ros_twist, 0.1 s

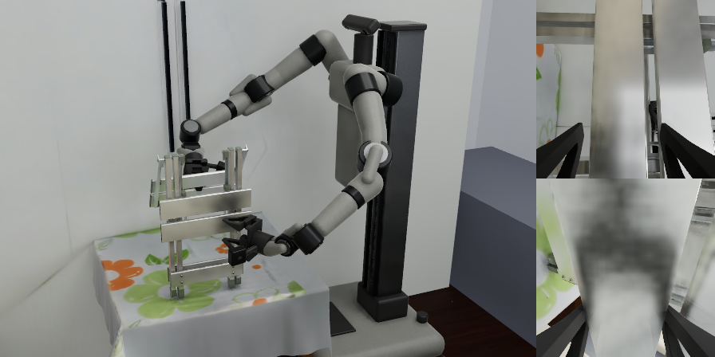R 544 78 271, 14 84 -53, 0 54 84, 55. L 511 250 225, 63 -77 10, -1 12 99, 60. Camera 935 1688 919, -33 -88 -34, -94 35 0

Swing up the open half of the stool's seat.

right_twist: {linear: {x: -0.009, y: -0.004, z: -0.024}, angular: {x: -0.01, y: 0.10, z: 0.00}}
right_gripper: {position: 0.014}
left_twist: {linear: {x: 0.006, y: -0.014, z: -0.001}, angular: {x: 0.00, y: 0.00, z: 0.00}}
left_gripper: {position: 0.061}
